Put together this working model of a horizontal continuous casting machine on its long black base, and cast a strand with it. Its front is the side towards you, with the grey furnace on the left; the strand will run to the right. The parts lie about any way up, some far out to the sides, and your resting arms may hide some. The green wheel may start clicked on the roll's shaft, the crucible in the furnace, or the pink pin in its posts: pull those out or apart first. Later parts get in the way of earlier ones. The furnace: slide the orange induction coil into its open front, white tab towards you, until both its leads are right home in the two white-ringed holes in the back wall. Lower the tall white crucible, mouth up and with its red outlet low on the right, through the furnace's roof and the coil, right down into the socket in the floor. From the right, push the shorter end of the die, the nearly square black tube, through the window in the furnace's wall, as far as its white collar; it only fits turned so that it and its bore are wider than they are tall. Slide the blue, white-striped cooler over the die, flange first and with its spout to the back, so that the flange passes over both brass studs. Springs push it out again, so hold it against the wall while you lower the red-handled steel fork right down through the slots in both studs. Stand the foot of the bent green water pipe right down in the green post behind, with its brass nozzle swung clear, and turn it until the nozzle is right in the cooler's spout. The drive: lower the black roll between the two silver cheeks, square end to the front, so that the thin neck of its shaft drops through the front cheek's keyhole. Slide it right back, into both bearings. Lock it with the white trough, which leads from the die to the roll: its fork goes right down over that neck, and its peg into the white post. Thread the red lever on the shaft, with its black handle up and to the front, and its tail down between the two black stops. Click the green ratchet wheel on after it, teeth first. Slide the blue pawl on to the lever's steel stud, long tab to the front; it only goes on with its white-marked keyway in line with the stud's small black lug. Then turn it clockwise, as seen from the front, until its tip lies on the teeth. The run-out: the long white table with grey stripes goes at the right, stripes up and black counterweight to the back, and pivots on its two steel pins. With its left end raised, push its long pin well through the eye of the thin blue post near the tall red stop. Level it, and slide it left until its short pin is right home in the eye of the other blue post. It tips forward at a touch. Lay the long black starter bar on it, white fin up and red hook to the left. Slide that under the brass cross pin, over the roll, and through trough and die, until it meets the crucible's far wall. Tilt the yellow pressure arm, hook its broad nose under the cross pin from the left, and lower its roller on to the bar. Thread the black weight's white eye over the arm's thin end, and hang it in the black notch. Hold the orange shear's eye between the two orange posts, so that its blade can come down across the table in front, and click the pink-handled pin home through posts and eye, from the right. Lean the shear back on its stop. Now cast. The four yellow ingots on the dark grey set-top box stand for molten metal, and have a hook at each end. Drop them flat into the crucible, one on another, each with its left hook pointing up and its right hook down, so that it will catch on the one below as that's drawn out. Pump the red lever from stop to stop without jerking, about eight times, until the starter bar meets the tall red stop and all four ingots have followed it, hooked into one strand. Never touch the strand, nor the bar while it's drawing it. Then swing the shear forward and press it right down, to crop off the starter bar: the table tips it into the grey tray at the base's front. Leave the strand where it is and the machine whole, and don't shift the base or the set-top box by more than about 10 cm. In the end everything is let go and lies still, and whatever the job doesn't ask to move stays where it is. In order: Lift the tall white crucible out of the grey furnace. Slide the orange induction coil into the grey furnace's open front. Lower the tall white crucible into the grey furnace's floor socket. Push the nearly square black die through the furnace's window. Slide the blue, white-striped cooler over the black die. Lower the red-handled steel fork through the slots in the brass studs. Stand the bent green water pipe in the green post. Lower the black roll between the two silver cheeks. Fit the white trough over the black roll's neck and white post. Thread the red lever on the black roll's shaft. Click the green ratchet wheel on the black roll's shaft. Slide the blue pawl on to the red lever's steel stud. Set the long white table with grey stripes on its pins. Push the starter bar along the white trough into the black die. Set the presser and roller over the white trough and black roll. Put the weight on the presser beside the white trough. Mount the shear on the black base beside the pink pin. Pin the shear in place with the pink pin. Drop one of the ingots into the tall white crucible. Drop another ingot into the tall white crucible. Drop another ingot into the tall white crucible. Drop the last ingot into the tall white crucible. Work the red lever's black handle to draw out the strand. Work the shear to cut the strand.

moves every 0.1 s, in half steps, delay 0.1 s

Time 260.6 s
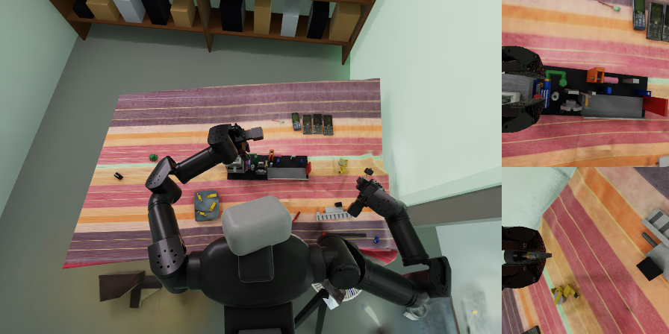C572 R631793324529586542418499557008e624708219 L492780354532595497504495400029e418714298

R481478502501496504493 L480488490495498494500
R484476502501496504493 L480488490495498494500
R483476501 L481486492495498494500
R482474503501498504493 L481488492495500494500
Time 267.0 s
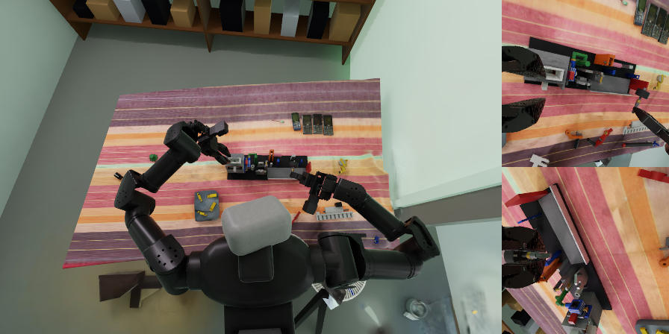C572 R541782330459582540416449518008e624712243 L471766344552583483506476403029e396713285

R469500506500496507493
R470500503500496507493
R469498506499496506493
R468498504501496504493
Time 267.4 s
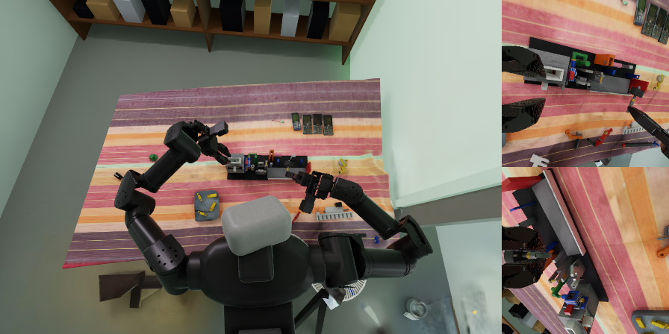C572 R535783330455580539417446516008e622717244 L471766344552583483506476403029e396713285

R469496506502496506493
R471498502500496507493
R471500505499496506493
R470500503501496504493
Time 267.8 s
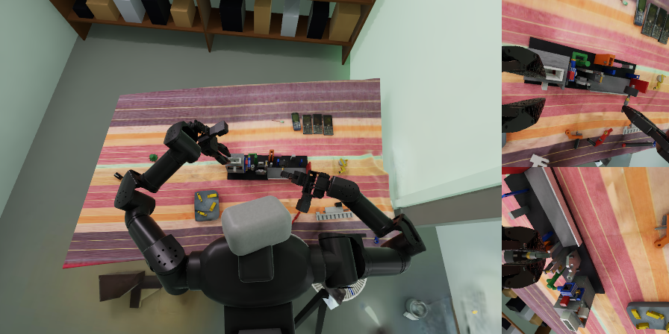C572 R530782330451578538419443513008e619721246 L471766344552583483506476403029e396713285

R468498504502496506493
R470500503500496507493
R468500504499496506493
R468498504501496504493
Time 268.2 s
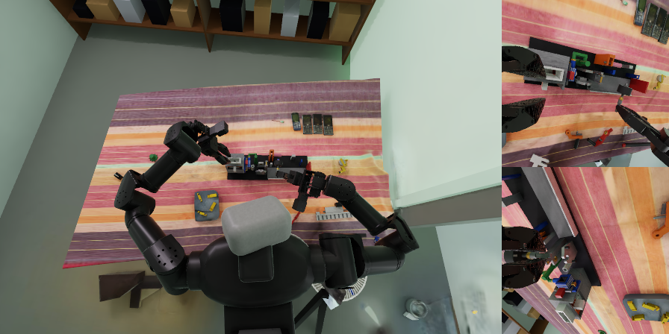C572 R524782331447576537421440511008e617725248 L471766344552583483506476403029e396713285

R468498504502496506493
R471500502500496507493
R471502502499496506493
R471502505501496504493
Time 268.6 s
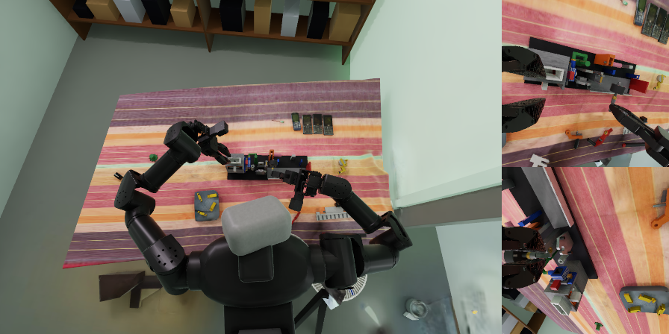C572 R518782331443574535423437509008e614728250 L471766344552583483506476403029e396713285

R468502504501494504493
R468504504500494507493
R468502504500496507493
R470504503499496506493
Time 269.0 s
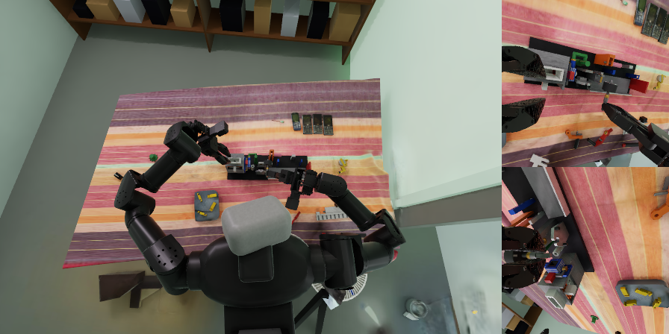C572 R512783332439572533425434506008e610732252 L471766344552583483506476403029e396713285

R468502501500496507493
R472502503502496506493
R481514502
R487522502500498503493
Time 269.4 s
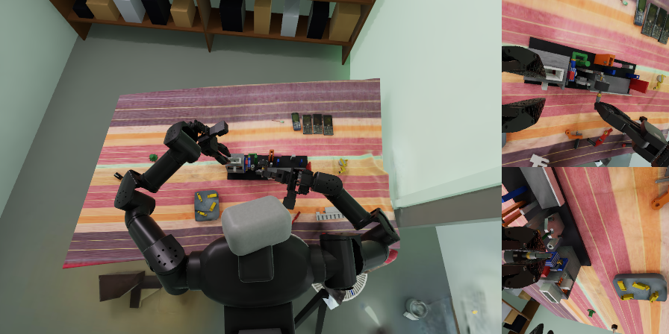C572 R506784332436570532427431504008e607734253 L471766344552583483506476403029e396713285

R490528500
R491526502500498503493
R490522500
R493520500500498503493
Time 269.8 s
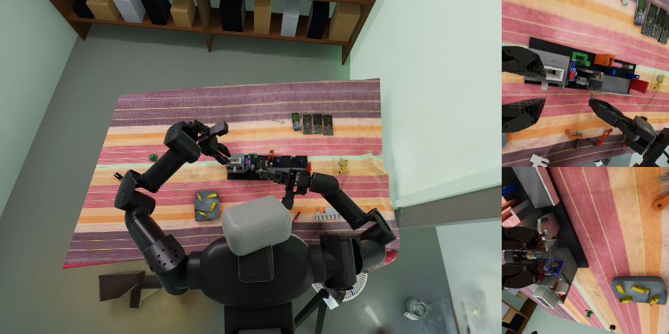C572 R505790332434569531428430503008e605736254 L471766344552583483506476403029e396713285

R493518500
R496518501
R496514501501498502493
R497512500
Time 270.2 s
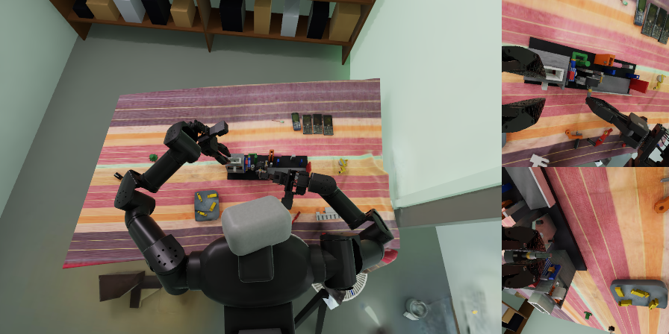C572 R504793332433568530429430502008e604737254 L471766344552583483506476403029e396713285

R501512502
R500510500
R500510500
R499510498
